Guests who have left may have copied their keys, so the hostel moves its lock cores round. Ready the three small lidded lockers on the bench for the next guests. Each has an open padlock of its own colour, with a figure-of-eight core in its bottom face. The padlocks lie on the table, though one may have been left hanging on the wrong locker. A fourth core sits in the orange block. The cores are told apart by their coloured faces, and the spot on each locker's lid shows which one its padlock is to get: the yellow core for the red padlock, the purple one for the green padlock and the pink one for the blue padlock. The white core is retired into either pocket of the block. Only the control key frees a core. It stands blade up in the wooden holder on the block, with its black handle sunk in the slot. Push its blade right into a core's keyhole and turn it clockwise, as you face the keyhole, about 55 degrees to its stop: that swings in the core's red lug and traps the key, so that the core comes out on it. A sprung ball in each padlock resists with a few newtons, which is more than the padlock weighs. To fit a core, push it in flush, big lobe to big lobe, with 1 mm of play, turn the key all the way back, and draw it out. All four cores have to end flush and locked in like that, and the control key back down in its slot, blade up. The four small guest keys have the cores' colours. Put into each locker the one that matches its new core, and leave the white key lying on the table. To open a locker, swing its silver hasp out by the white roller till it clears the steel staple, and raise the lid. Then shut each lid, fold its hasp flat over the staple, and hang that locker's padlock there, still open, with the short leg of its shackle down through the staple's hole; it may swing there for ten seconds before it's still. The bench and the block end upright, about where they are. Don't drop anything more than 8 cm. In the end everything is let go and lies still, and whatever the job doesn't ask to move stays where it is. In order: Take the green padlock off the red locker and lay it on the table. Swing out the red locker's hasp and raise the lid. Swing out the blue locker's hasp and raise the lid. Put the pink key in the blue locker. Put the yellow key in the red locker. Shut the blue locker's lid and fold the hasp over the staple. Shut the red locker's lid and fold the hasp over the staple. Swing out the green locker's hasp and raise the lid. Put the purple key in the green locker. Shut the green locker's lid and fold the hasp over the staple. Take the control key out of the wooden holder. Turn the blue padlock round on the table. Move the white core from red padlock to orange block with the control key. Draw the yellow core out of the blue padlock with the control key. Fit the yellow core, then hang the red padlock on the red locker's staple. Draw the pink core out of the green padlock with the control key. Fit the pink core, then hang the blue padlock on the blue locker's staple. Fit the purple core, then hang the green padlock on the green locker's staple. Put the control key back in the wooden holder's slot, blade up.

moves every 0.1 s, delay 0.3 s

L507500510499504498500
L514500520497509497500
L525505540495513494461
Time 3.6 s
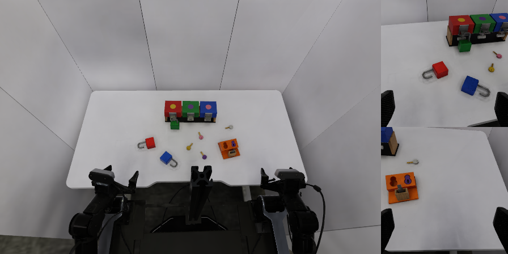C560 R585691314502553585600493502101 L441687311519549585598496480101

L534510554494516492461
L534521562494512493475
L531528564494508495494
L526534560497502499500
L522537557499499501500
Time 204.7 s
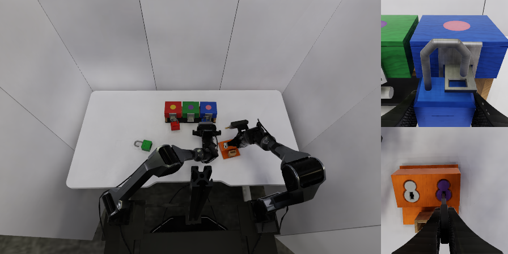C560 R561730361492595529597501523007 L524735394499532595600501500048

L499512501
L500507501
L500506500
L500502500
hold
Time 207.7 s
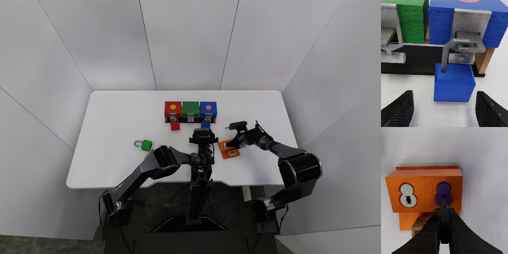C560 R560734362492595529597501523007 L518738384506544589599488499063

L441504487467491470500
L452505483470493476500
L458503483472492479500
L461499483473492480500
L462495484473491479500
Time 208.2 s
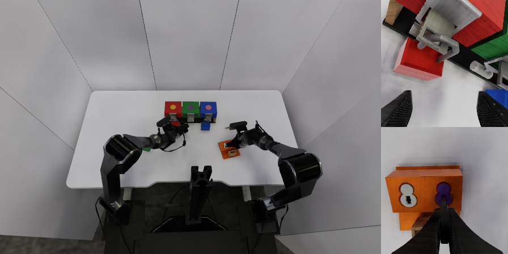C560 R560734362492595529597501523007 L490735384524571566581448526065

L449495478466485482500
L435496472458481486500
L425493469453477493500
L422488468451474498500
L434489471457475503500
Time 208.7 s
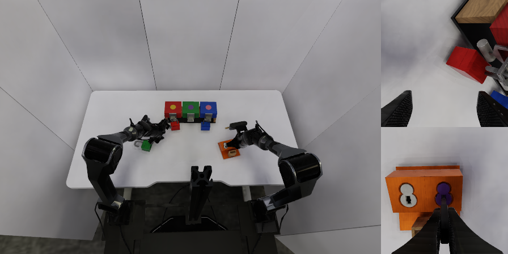C560 R560734362492595529597501523007 L469734378539584538555446563065

L447493474462477506500
L473508480475486505500
L493518486486494502500
L501516492494499500500
L503510495497500499500
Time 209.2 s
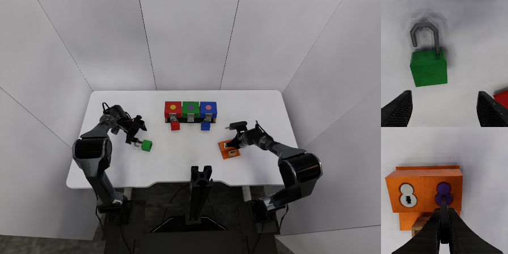C560 R560734362492595529597501523007 L443730369534594502527487595065

L502505497
L502504497
L502504497
L502503497
L502502497
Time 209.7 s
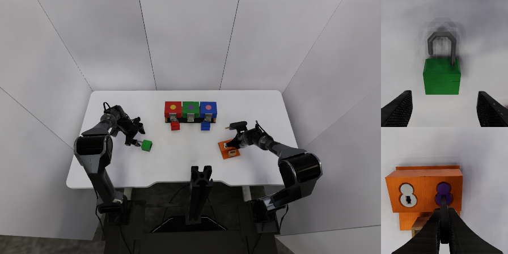C560 R560734362492595529597501523007 L441734366532595494522498597065

L502501498
L501501498
hold
hold
hold
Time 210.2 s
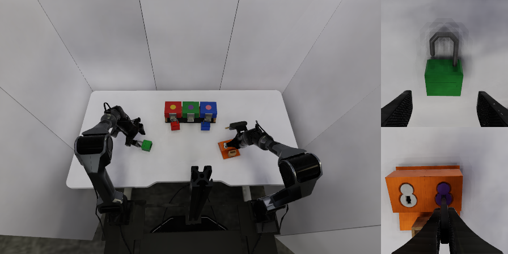C560 R560734362492595529597501523007 L441735366532594493522499597065

hold
R499505502500499500494 L503508499
R498510504501498499494 L507517498
R498509503 L509526498
R499506502 L511531499
R499503501 L510530500
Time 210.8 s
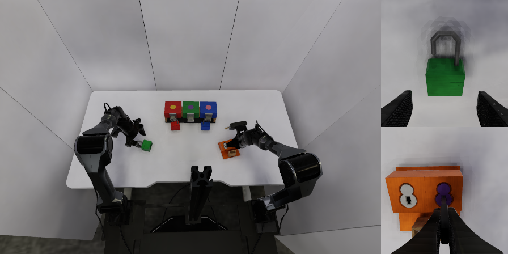C560 R560735362492595529597501524007 L442736365533594492523500597065

R499502501 L508527501
R499502501499506502494 L505516502
R500502501498512505494 L502508503
R500501501497525509494 L501502503
R500501501497535513494 L501500502
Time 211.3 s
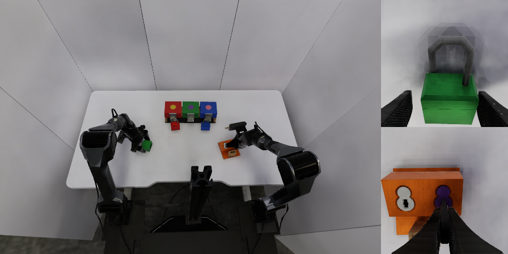C560 R561736363493595530597500524007 L445748363533594492522501597065

R501501501496545516494
R501501501495549517494
R501501500495548517494 L500500501501499500460
R501501500495546516494 L500500501500499500460
R501501500496536513494 L500492501500500500460
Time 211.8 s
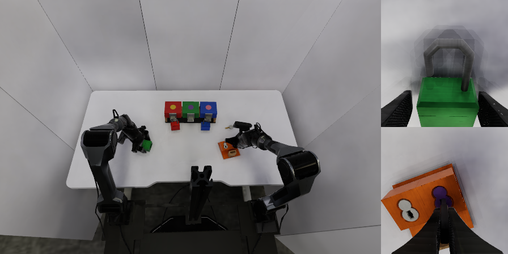C560 R560736363492595530599511491007 L446749364533594492522500597065

R501501500497527510494 L499484500500500500460
R501501500498515505494 L499478500500500500460
R501501500499508503494 L498473501500500500460
R501501500499499500494 L498479502
R500501500500493497494 L498486502
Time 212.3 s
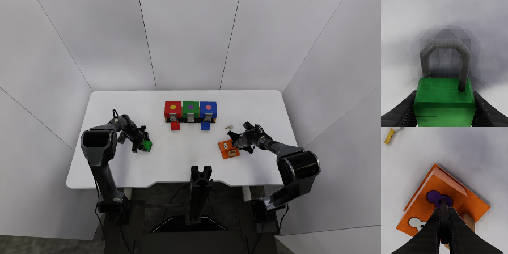C560 R560736363492595531574527438007 L446748363533594493522500598048

R500501500500489496494 L498491502
R500501500500488495494 L497492503
R500491501501490497494 L497492503
R499481501503494499494 L497492503
R500474498502497499494 L498494502
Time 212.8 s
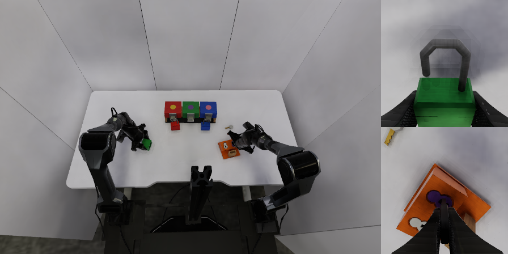C560 R560736363491595531576526440007 L446744363534594492522500598048

R501468496 L499496501
R501471492500499500494
R502475490499499500494
R501483493
R499488497
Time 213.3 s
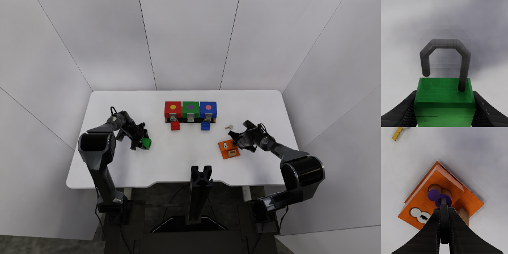C560 R561731361492595531580525445007 L446742364533594492523500597048

R497490501
R497491503
R497491503
R497491503
R498493502
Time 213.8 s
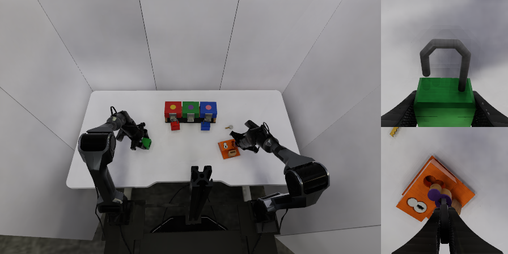C560 R562728358493596528581523445007 L446742364533594492523500597048

R498496501
hold
hold
hold
hold
